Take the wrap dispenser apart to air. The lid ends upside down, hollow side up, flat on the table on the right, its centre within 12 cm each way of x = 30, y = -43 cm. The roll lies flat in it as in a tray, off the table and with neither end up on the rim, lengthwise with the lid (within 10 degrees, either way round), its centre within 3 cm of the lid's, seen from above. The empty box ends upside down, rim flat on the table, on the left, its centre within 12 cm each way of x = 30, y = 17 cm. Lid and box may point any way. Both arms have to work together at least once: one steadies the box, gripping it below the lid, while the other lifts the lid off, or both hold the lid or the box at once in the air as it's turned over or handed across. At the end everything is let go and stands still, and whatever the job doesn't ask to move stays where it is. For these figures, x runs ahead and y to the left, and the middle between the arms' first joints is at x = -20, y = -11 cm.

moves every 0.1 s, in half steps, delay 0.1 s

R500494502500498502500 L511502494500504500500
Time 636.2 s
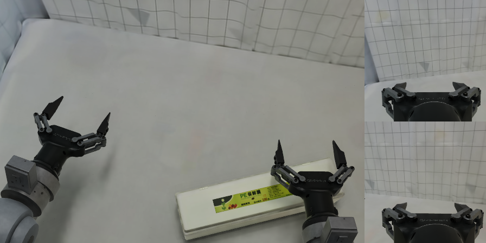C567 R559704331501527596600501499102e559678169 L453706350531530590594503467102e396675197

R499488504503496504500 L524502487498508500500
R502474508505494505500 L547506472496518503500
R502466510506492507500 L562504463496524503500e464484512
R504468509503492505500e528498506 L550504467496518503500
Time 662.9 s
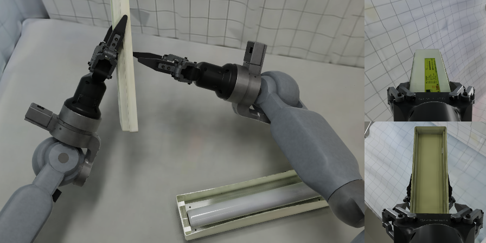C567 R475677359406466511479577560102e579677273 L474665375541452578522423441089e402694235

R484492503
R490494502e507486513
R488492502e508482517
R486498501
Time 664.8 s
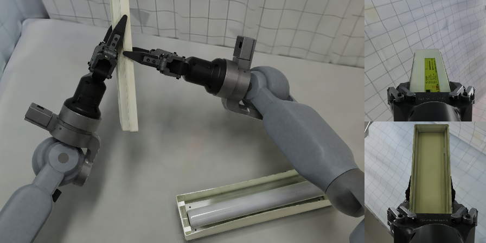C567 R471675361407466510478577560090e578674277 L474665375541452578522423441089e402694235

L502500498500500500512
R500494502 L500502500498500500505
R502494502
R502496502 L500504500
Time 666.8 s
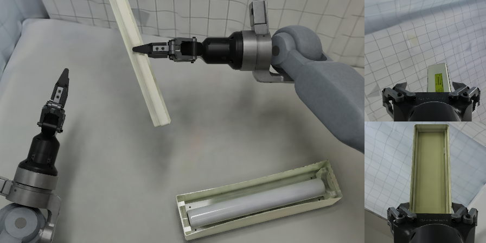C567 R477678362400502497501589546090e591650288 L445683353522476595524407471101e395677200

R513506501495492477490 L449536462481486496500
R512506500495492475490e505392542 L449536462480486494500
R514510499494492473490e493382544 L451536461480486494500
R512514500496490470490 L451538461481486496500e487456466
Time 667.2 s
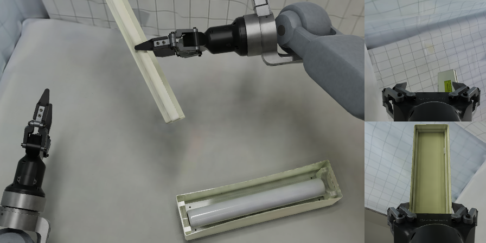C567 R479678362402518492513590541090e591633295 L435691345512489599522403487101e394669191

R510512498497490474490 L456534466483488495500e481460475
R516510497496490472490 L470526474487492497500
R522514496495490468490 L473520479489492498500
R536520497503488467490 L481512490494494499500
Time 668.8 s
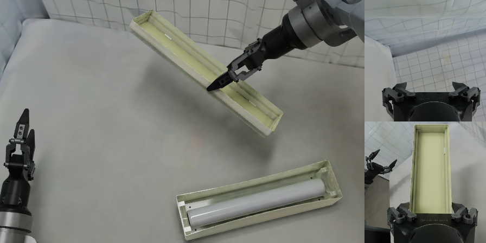C567 R518699355429569485537555575090e588595297 L427698339504500600520402500101e390661186

R569536490518490490490e536502476
R569536490518490488490e536504476
R562534493518488490490
R557532490517486492490
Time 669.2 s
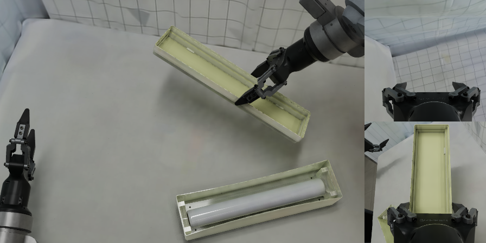C567 R531707353436576489534541585090e593594294 L427697339504500600520402499101e390661187

R562534493516484489490
R566538492516482487490
R552530495512486489490e514508491
R556532494512484489490e514512491
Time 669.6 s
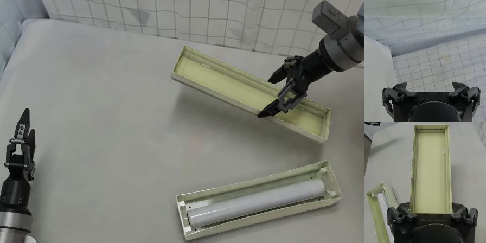C567 R543714352444582490525529592090e595595293 L427697339504500600520402499101e390661187

R558538496514480489490
R548532496511484492490
R552532495510482490490
R560538496514478487490
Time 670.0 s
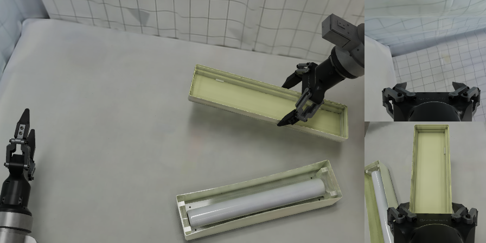C567 R552720351451587490513519597090e597596292 L427697339504500600520402499101e390661187

R548532496510484490490
R548532494511482492490e513514493
R560538496514478489490e516516490
R546530497511486494490
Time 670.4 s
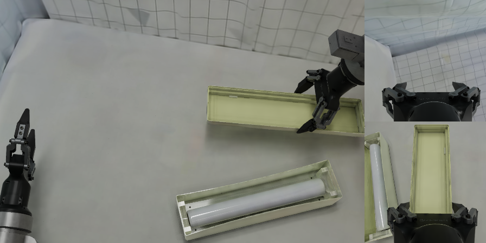C567 R563727350460591491499509600090e598598291 L427697339504500600520402499101e390661187

R542534495511484494490
R548540494512480491490
R541534491507488494490
R525532495504494497490
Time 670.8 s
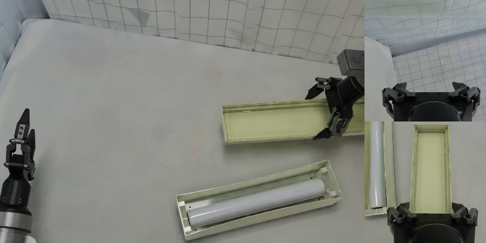C567 R571733349464593494488502599090e599600291 L427697339504500600520402499101e390661187

R518536498504496497490
R515536495502496498490
R510524498
R508520500
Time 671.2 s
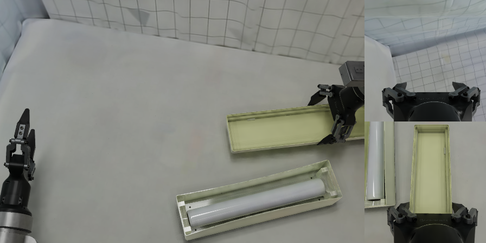C567 R573738349465594494486501599090e599603291 L427697339504500600520402499101e390661187

R504520501
R502520500
R502518500
R502516500
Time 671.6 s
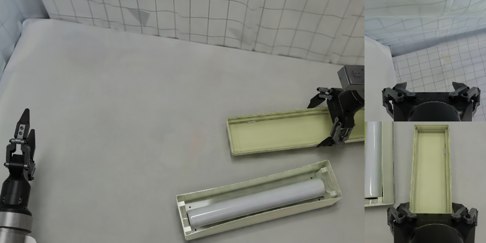C567 R574742349466594494486501599090e599606292 L427697339504500600520402499101e390661187

R502514500
R502512502
R502508502
Re507506494
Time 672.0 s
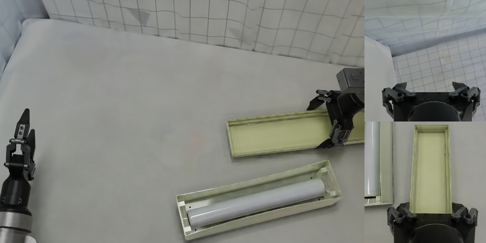C567 R574744349466594494486501599090e598608293 L427697339504500600520402499101e390661187

hold
hold
hold
R504502499
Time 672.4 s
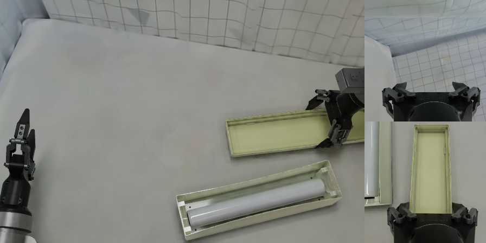C567 R574744349466594494485501599090e598608293 L427697339504500600520402499101e390661187

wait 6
Re479484515
Re457470531
R502498502e443466538
R504498501e439470539
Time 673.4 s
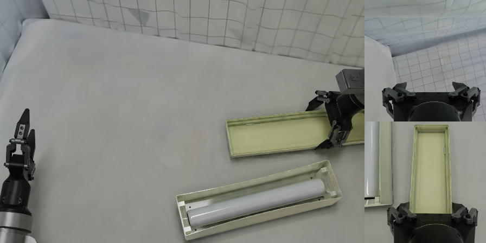C567 R573745349465594494485501599090e593606296 L427697339504500600520402499101e390661187

R504498501e431474541
R505496505e421476543
R506494507
R508494509
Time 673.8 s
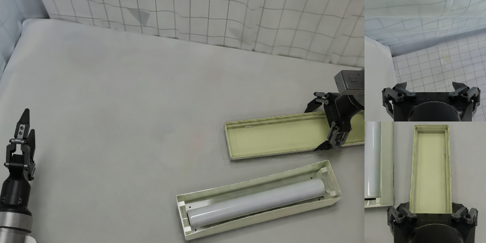C567 R573745348466594493484502599090e584603301 L427697339504500600520402499101e390661187

R504492509
R500494508
R501496506
hold
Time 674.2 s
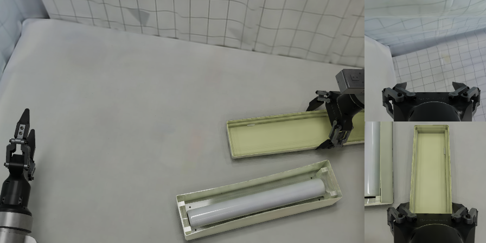C567 R574745348466594494485501599090e582602303 L427697339504500600520402499101e390661187

hold
hold
hold
hold
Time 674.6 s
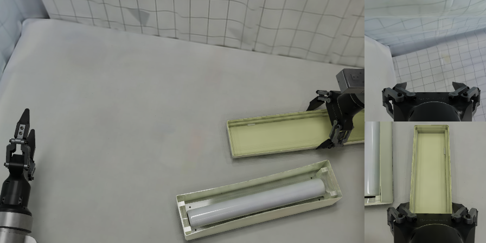C567 R574744349466594494485501599090e581602303 L427697339504500600520402499101e390661187

hold
R498500500502498500514
R500500500502498500513
R499502496498500500511
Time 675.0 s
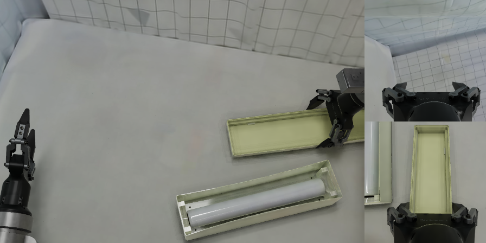C567 R574744349466594495485500599094e581602303 L427697339504500600520402499101e390661187

R501502496
hold
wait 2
R500490500
R500480500
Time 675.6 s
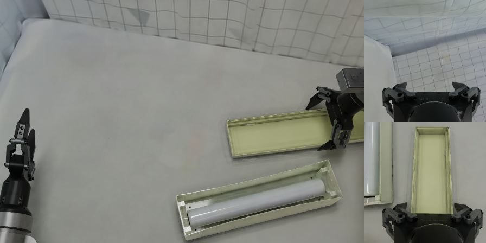C567 R574744349466594494485501599102e581600303 L427697339504500600520402499101e390661187

R495458497
R492442489e537448470
R480436473500498500485e541434461
R460436465501498504485
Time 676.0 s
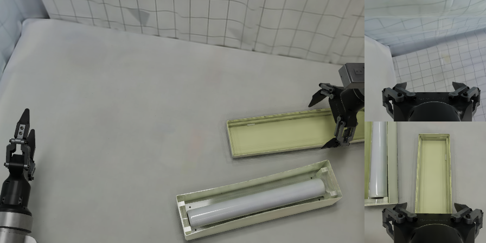C567 R573734346467594494485501599098e584592299 L427697339504500600520402499101e390661187

R449452453501496504474
R452464447500498502482
R463478449498498500489
R463486450498498502487e510472480
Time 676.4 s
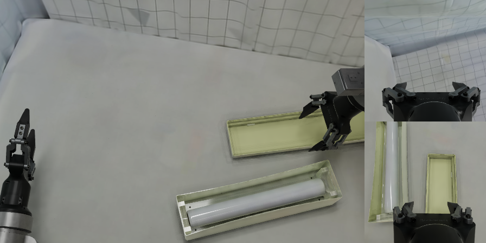C567 R564727337465594494483500599073e586581294 L427697339504500600520402499101e390661187

R456494446498498502490e510476481
R457496450498498502493
R455498450500496502490
R455502448500496502492
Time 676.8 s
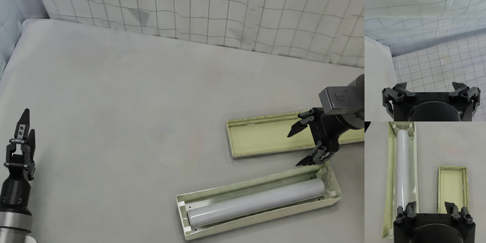C567 R556726328465593494482499598061e586577292 L427697339504500600520402499101e390661187

R458502447498496502494
R459502449498496500491
R455502448498498500492
R455502450498496502494e509496492
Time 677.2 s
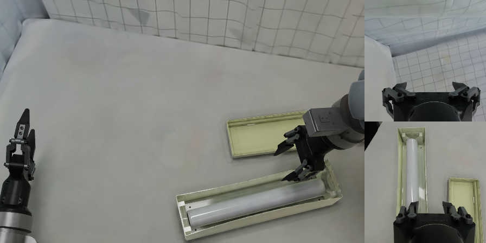C567 R549727320464593493480499598051e585575291 L427697339504500600520402499101e390661187

R464502456498496502492e512500491
R469500468500500502493
R474500471500500500495
R479500476
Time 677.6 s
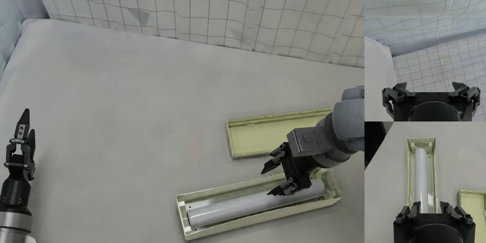C567 R542728311464593493479499598042e586574290 L427697339504500600520402499101e390661187

R484500481
R487500486500498502500e509504496
R489500488e511504496
R489500488
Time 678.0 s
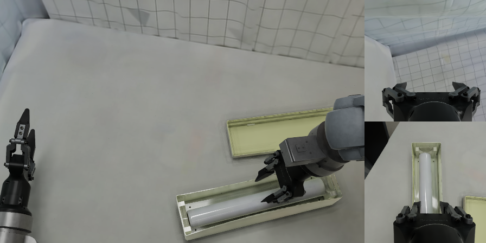C567 R539728308463593493478499598042e586574290 L427697339504500600520402499101e390661187

R489500486
R489500488
R492500493
R495500497
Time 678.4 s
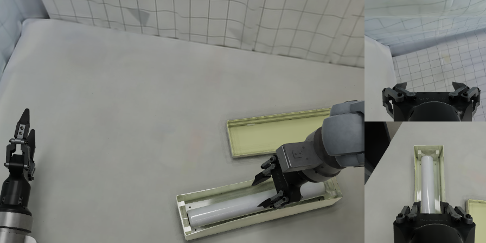C567 R537728306463593492478499598042e587574290 L427697339504500600520402499101e390661187

hold
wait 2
R500506500498498500500
R502512500
R504512499
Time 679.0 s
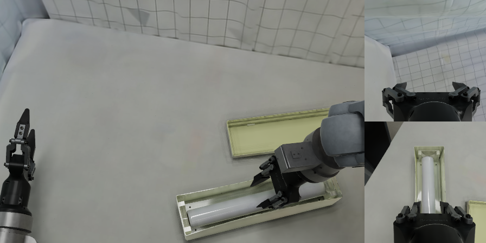C567 R537729306463592492477500597042e587575290 L427697339504500600520402499101e390661187

R502512500498498500500
R502514500
R504512499
R502512500
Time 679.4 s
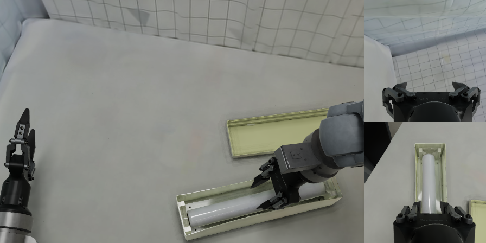C567 R537731306463592490477501597042e587577292 L427697339504500600520402499101e390661187

R500514502
R500512500e510514500
R500512500e512514500
R502512500
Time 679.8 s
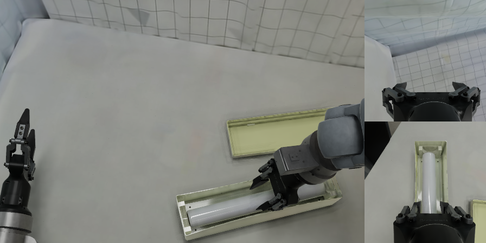C567 R537733306463592491476500597042e587579292 L427697339504500600520402499101e390661187

R502510500
R500512502
R500514502
R502512500
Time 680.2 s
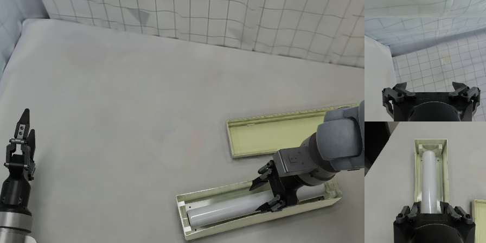C567 R537736306463592490477501597042e588581293 L427697339504500600520402499101e390661187

R502512502
R502514500
R502514498
R500514498
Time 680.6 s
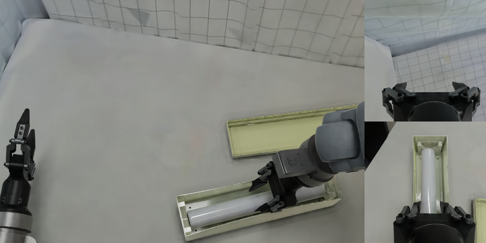C567 R538738306463592491477500597041e588584294 L427697339504500600520402499101e390661187

R500514500
R500500500
R500500500
hold
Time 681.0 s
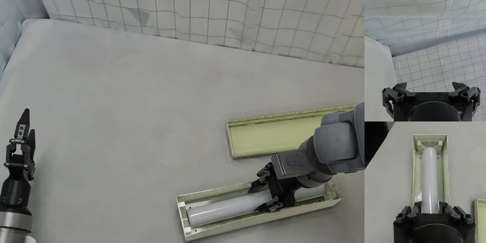C567 R537739306463592491477500597038e588585295 L427697339504500600520402499101e390661187

hold
R500502500500500500462
R500502500500500500462
R500500500500500500469
R500500500500500500470
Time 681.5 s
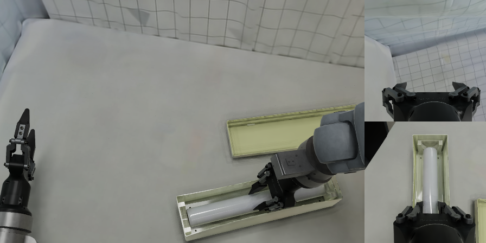C567 R537739306463592491477500597031e588585295 L427697339504500600520402499101e390661187

R500500500500500500470
R500500500500500500470
hold
hold
hold
R500500500500500500514
R500500500500500500506
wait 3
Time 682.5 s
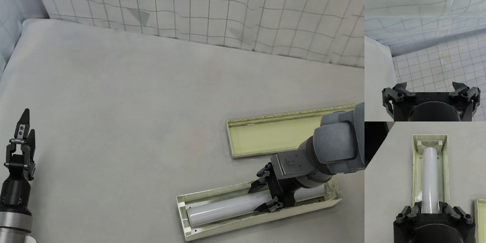C567 R537739306463592491477500597037e588585295 L427697339504500600520402499101e390661187

hold
R500504500
R500510500
R500510500
R500510500
R500500500
R500500500
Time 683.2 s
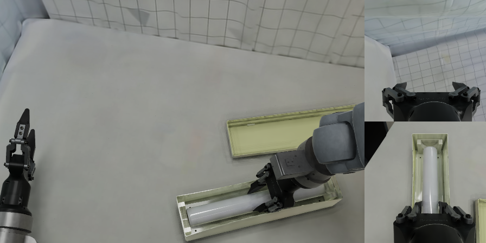C567 R537740306462592490477501597036e588586295 L427697339504500600520402499101e390661187

hold
hold
R500500500500500500464
R500500500500500500464
R500500500500500500467
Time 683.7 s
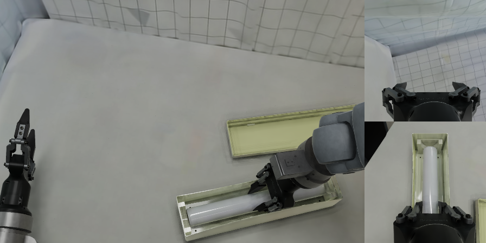C567 R537740306462592490477500597034e587586295 L427697339504500600520402499101e390661187

R500500500500500500467
R500500500500500500467
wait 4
R500492500
R500482500
R500460500
R500444500
